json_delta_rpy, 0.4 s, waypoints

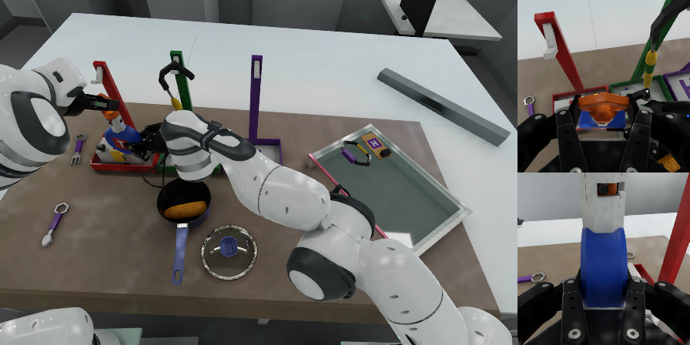R 552 383 197, 19 95 -27, 98 -19 0, 41. L 551 402 347, 71 -11 -69, -16 -99 0, 59. Camera 5 0 851, 57 -2 -82, 4 -100 5

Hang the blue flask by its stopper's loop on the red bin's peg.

{"right": {"position": {"x": 0.5, "y": -0.6, "z": -0.8}, "rotation": {"roll": -0.1, "pitch": 0.0, "yaw": 0.0}, "grip": 0.01}, "left": {"position": {"x": 5.6, "y": -2.1, "z": -1.2}, "rotation": {"roll": -0.3, "pitch": 1.0, "yaw": -7.0}, "grip": 0.21}}
